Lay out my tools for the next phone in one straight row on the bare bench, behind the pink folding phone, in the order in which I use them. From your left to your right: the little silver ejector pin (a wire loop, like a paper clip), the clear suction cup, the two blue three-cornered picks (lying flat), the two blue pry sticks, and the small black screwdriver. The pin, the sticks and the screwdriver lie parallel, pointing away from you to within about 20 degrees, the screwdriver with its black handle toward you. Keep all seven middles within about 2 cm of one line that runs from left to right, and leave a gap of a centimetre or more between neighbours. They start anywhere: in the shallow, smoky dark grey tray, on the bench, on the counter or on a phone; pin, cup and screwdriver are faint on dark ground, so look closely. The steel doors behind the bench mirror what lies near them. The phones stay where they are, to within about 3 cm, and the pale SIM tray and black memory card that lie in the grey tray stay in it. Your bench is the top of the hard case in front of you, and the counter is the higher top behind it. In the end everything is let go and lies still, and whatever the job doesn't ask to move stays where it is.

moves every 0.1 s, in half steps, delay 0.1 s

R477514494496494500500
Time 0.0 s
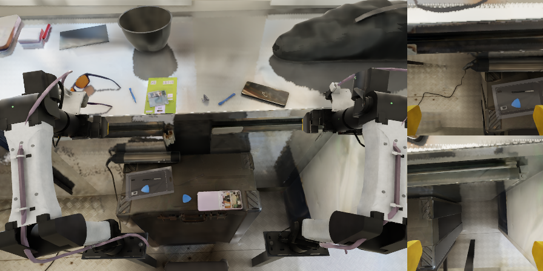C556 R592640359498587549600500504094 L411643353496590544600504502094

R457526485494488498500
R436536478492482499494
R432532473494482498494
R438522474498486498500
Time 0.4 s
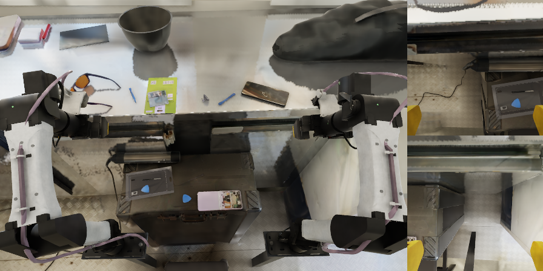C556 R584647357494591542599501513090 L411643353496590544600504502094

R438524476498486498495
R436528478498486498495
R434532477498486498500
R459518483500494500500
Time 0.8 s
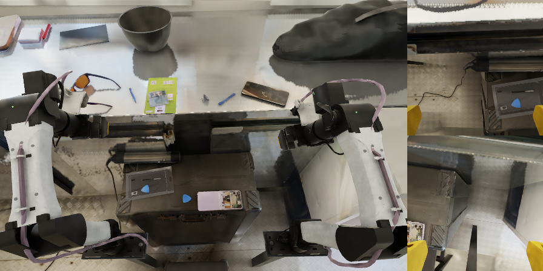C556 R571653353490593536597500526085 L411643353496590544600504502094

R459518483500494500500
R449522482500490498500
R434532475496486498500
R457520483498494500500
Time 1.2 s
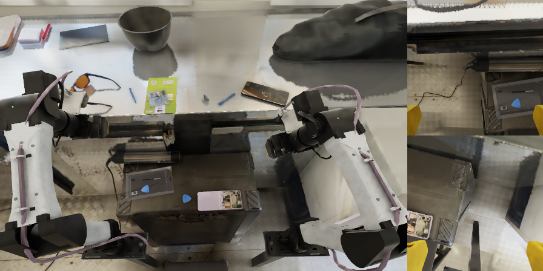C556 R562659349488594531594500535085 L411643353496590544600504502094

R459520485500494498492
R449526486498490498492
R434536479496486498500
R457526487496494498500
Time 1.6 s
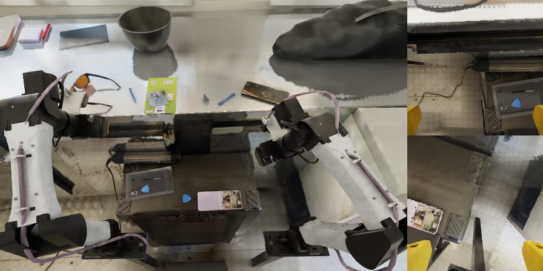C556 R552663346486595527590500544077 L411643353496590544600504502094

R455530487494494496495
R447534488496490496495
R433544483494486496500
R457532487494492496500
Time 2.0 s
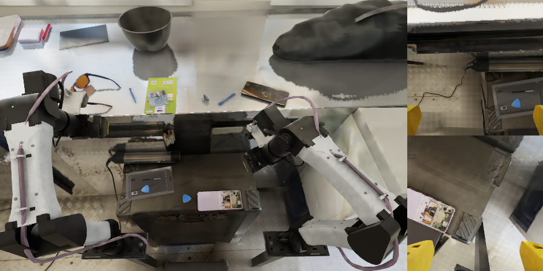C556 R543669343485596523585501552073 L411643353496590544600504502094

R455530487494492496495
R445532486496490496495
R430542479494484494500
R455532485496492494500
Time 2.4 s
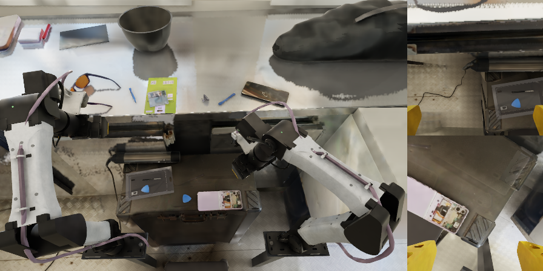C556 R533674340486597517580501560069 L411643353496590544600504502094

R455532487496492494500
R447534486496490496500
R430542481494484494500
R451528487496490496500
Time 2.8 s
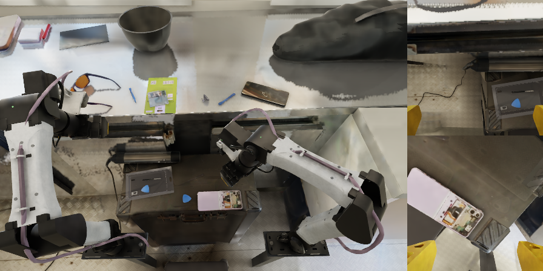C556 R524681336489599512575501566069 L411643353496590544600504502094

R447524488496490498492
R435522489498488500492
R419530484496482500500
R437516492498488502500
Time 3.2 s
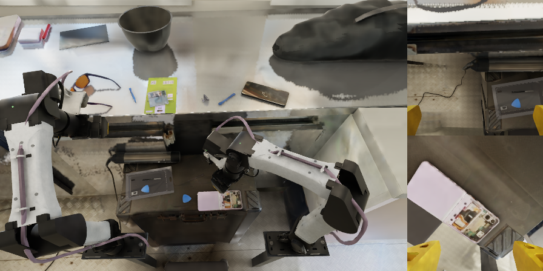C556 R517689332493600506568500573061 L411643353496590544600504502094

R435512493498488504495
R425514491498486504495
R411526484496482502500
R435518487498486502500
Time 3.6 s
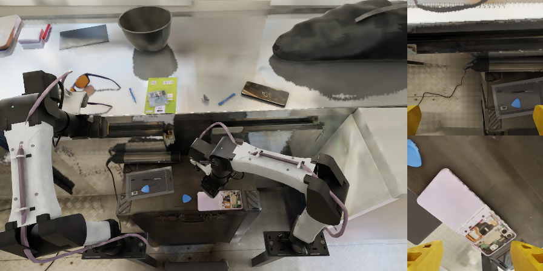C556 R507694330496600503562500578057 L411643353496590544600504502094

R437516488498486502500
R435510491498486502500
R431516489498486502500
R443518486496486500500
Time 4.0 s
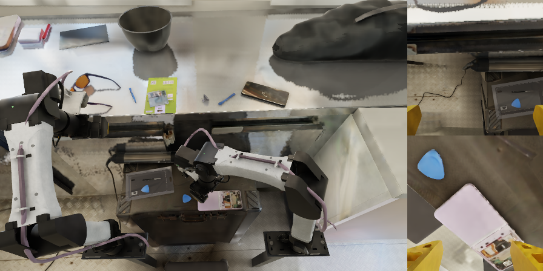C556 R499699327498600501556500583057 L411643353496590544600504502094

R459506491498490502500
R462500495498490504493
R464500495498490504493
R463502493498490502500
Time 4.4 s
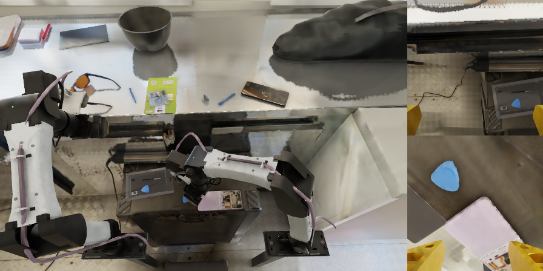C556 R494702326500600500553500585052 L411643353496590544600504502094

R467504490498490502500
R469502492498492502500
R469502492498492502500
R469502492498492502500
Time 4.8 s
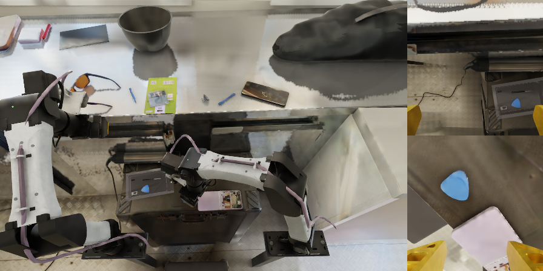C556 R490704326500600499550500587051 L411643353496590544600504502094

R473500492498494502500
R479498493498494502500
R482494495
R484494497
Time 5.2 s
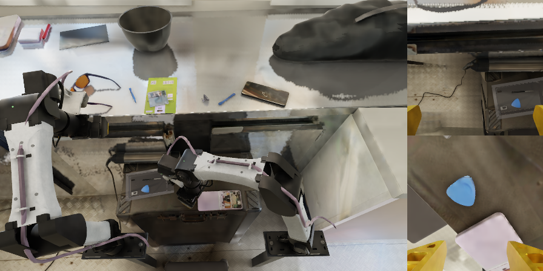C556 R488705325501600499548500588051 L411643353496590544600504502094

R484494497
R486494497
R488496497
R492498497
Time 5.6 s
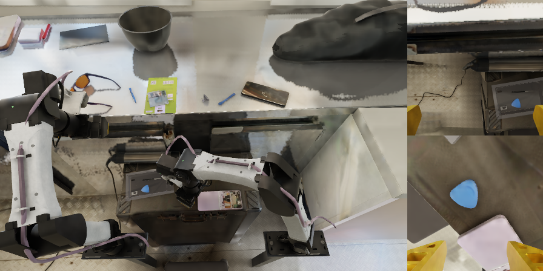C556 R487704325500600499547501588051 L411643353496590544600504502094

R496500498
hold
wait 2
R482520503500502504500
R468536506502504506500
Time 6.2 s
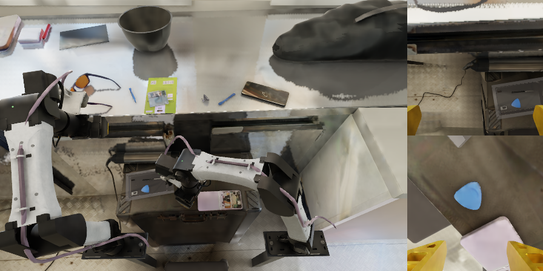C556 R486704324500600498547502588051 L411643353496590544600504502094

R462546507502506506500
R464540505502506506500
R470528506502508506500
R482520503502508504500
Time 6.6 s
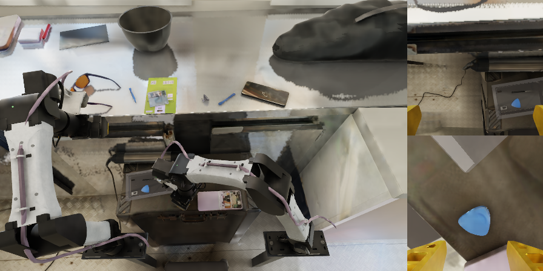C556 R482711325498600499546502589051 L411643353496590544600504502094

R492520503500506500500
R496520500500506498500
R498520500500506498500
R498518502500506498500
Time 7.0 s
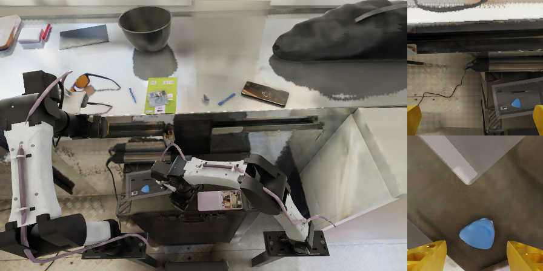C556 R481715325500600498547502588051 L411643353496590544600504502094

R498516502500506498500
R498518502
R498512502
R498512502
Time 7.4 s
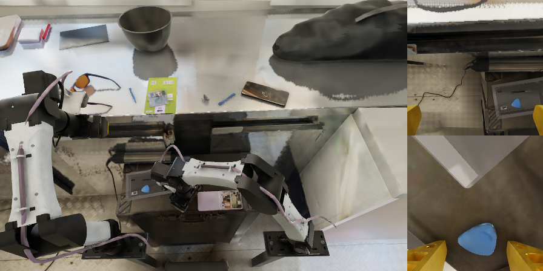C556 R481716325501600498547502588051 L411643353496590544600504502094

R498512502
R500512502
R498512502
R500512502
R502512502
R506512500
R506512500
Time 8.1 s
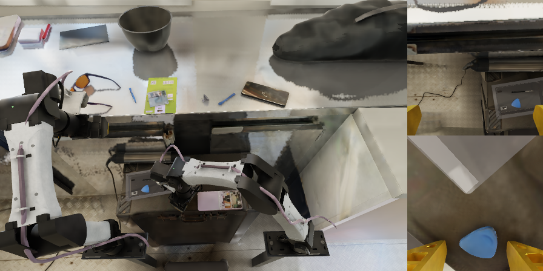C556 R480716325500600498548502587051 L411643353496590544600504502094

R506512500
R506512500
R506510498
R506512498
R506512498
R506512498498500496472
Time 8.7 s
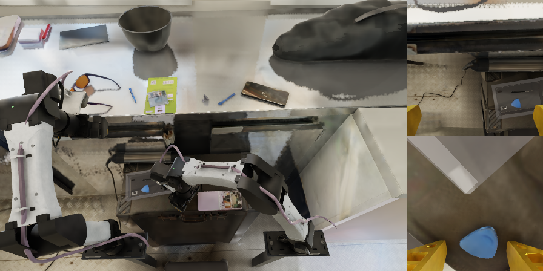C556 R480716325500600498549502587051 L411643353496590544600504502094

R506512498498500496472
R510512499500500494486
R510510499500500494493
R510510497498500494493
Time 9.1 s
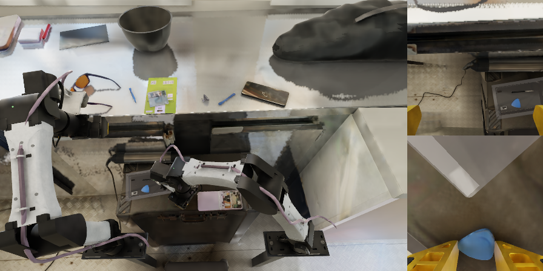C556 R480716325499600498549502587029 L411643353496590544600504502094

R508510497498500496493
R504492500500500500490
R498474502502500506490
R502448500505500508504
R506422500505500510500
R506424500505500512490
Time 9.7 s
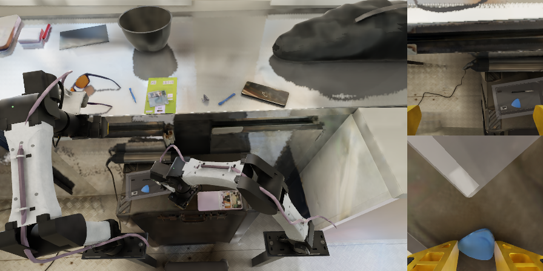C556 R480716325499600498549502587029 L411643353496590544600504502094

R498428502505498514490
R496438502505498514504
R500448502505498510500
R500450502505498510490
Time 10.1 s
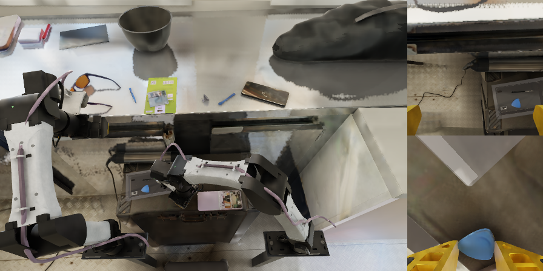C556 R480713325498600498549502587029 L411643353496590544600504502094

R500450502505498508490
R500456502505498508504
R498468502502500506500
R498484502502500504490
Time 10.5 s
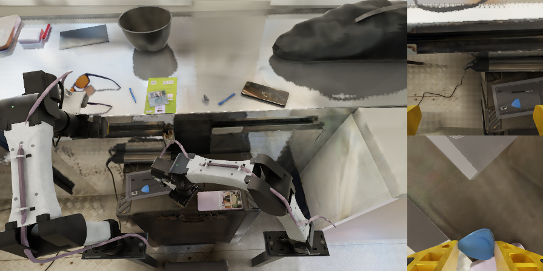C556 R480708325495600500549503587029 L411643353496590544600504502094

R500494500
R500498500500500500504
hold
R519498515500496500490
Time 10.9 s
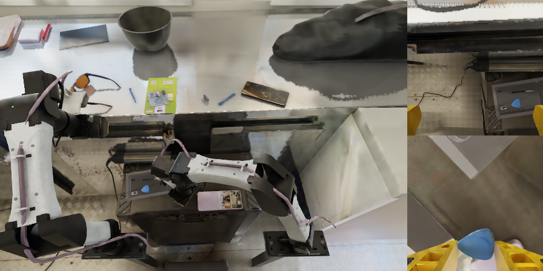C556 R480707325494600500549503587029 L411643353496590544600504502094

R540498527500492498490
R563498538500488496504
R574498551500488496500
R561500544500488498490
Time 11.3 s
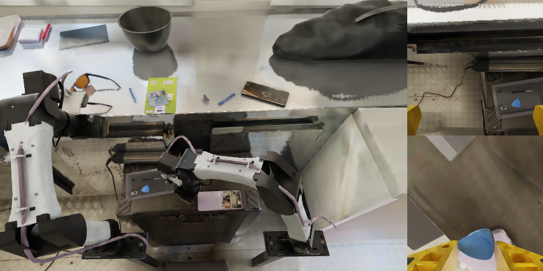C556 R487706328496600499547503588029 L411643353496590544600504502094

R559502542500484498490
R561502542500482498504
R563504546500482498500
R566502549500482500490
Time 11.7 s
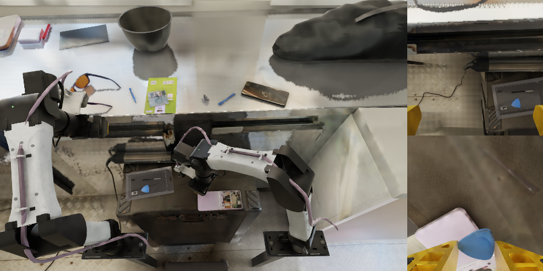C556 R498706335498600498543502590029 L411643353496590544600504502094

R568504549500482500490
R563504546500482500504
R554514550500482500500
R544520549502482500490
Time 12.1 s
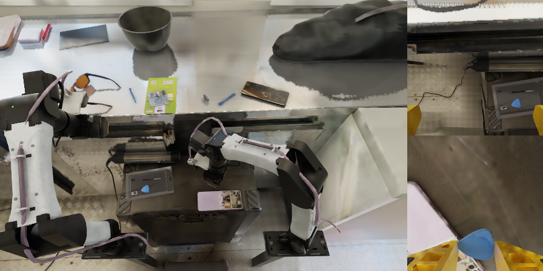C556 R509705342499600498538503593029 L411643353496590544600504502094

R533522540500484500490
R522530531500486498504
R514536527500490498500
R512544523498492498490
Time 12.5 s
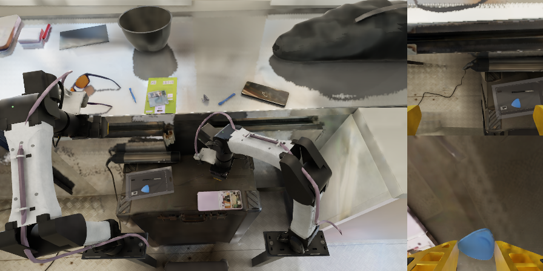C556 R513706349497600499532502595029 L411643353496590544600504502094

R513546515496496494490
R511550509493496492504
R508552503491498493500
R506552504493498492490
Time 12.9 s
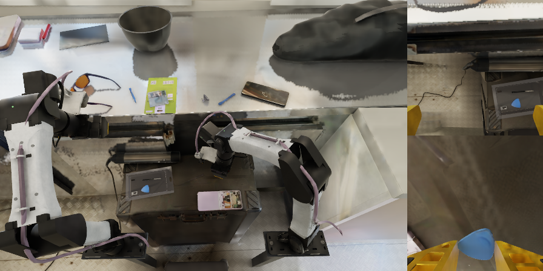C556 R514708351496600501529501596029 L411643353496590544600504502094

R506552504493500492490
R506552504491500493504
R508552501491500493500
R508544501494500494490
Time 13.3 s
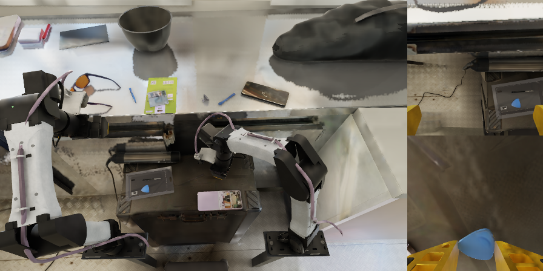C556 R513711352497600500529501596029 L411643353496590544600504502094

R508536501494500494490
R510534501494500494504
R508534501494500494500
R508534499494502494490
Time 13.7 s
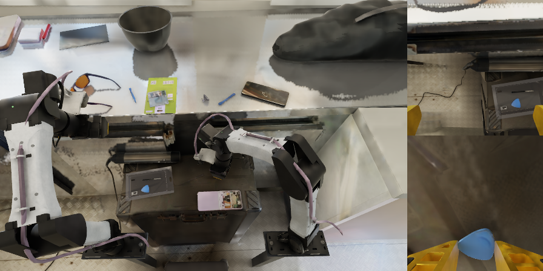C556 R513712352497600500529501596029 L411643353496590544600504502094

R508534499494502494490
R506528500496502496504
R504516500
R502506500498500498490
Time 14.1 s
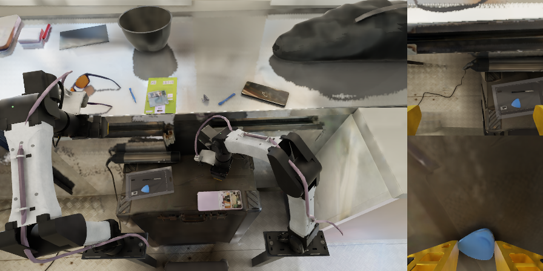C556 R514716352499600497529503596030 L411643353496590544600504502094

hold
hold
R500498500500500500504
hold
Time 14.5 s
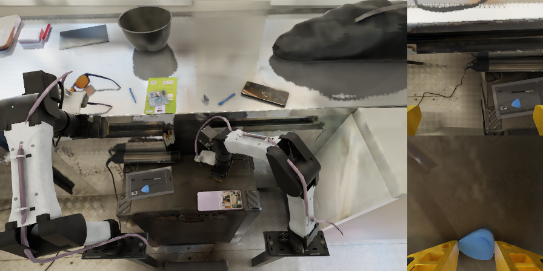C556 R514716352499600497529503595029 L411643353496590544600504502094

R500498500500500500515
R500498500500500500515
R500498502500500500510
hold
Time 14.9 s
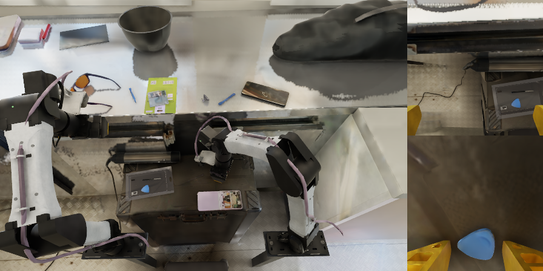C556 R514716352499600497530503595043 L411643353496590544600504502094

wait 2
R494482504504500504500
R491466509509500507500
R485446515515500513500
R481424519519500517500
R487406513519500517500
R494398504519500517500
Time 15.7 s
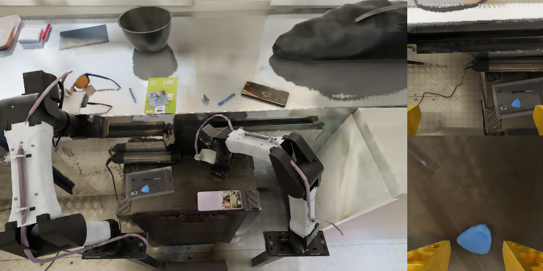C556 R514713352497600500530501596044 L411643353496590544600504502094

R507400512515506519500
R518404521514512521500
R530398530512520527500
R536386534512524531500
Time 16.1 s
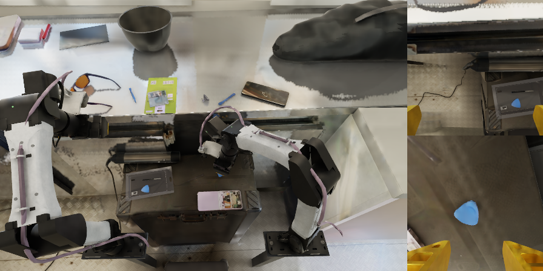C556 R517701355491599506534498594044 L411643353496590544600504502094

R539372535515528535496
R537364538517528539500
R537362538519530539500
R540362533519532539500
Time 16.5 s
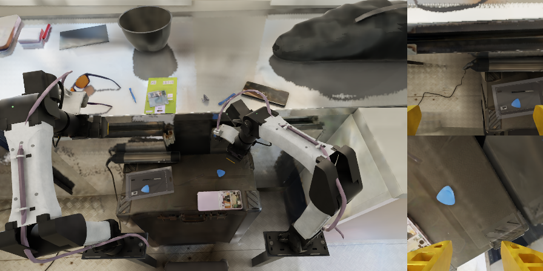C556 R527685361480597513548498588041 L411643353496590544600504502094

R540364533521532537500
R542362531522534535500
R542364533522534533494
R544366533522534531494
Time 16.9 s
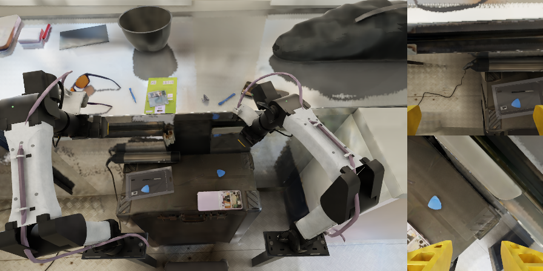C556 R536667369470592526563498577039 L411643353496590544600504502094

R549374543522534527495
R554380548520536523500
R550400553515532517500
R538430551509526513500
